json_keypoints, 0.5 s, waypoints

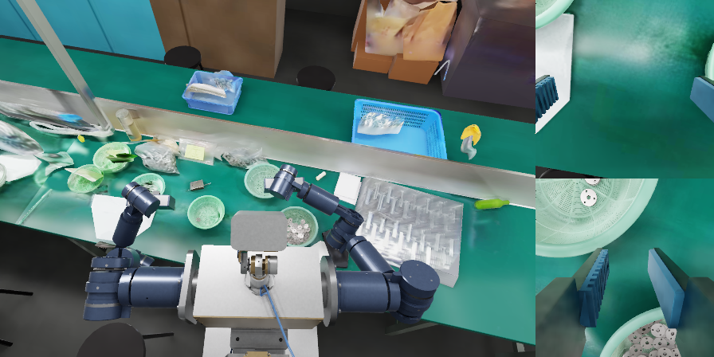R 486 -76 111, 26 4 -97, 7 -100 -2, 27. L 390 429 126, 27 -1 -96, 0 -100 1, 92. Camera -175 -12 1285, 53 0 -85, 2 -100 1
{"right": {"points": [455.6, -80.4, 227.0, 484.7, -52.1, 111.6, 488.2, -99.0, 110.6]}, "left": {"points": [358.0, 429.8, 241.5, 390.4, 373.2, 126.4, 390.0, 484.9, 125.5]}}

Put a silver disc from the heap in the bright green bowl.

{"right": {"points": [383.2, -113.5, 221.9, 391.3, -104.0, 100.3, 368.7, -144.5, 104.5]}, "left": {"points": [358.0, 429.7, 241.5, 390.4, 373.0, 126.4, 390.0, 484.7, 125.4]}}
